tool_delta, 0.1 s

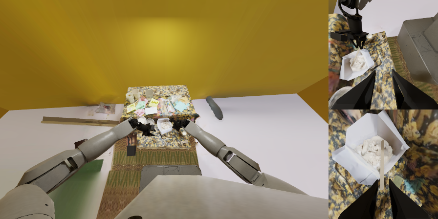R 100 921 379, -43 87 25, 49 -1 87, 26. L -86 782 259, 72 68 -14, -19 0 -98, 39. Base. Camera 969, 0 84 54, 100 0 0

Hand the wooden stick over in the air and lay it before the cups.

R500500500500500500495 L500500500500500500501 B500500500
